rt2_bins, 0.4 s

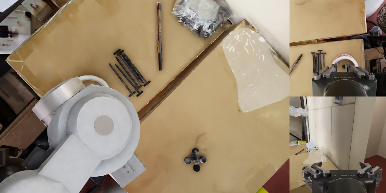R 420 -342 180, 93 26 -28, 27 -96 1, 102. L 545 191 90, 1 0 -100, -62 79 0, 22. Camera 593 151 720, -3 -7 -100, 2 -100 7

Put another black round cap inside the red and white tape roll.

0 128 128 128 128 128 128 0 105 91 142 128 128 107 200
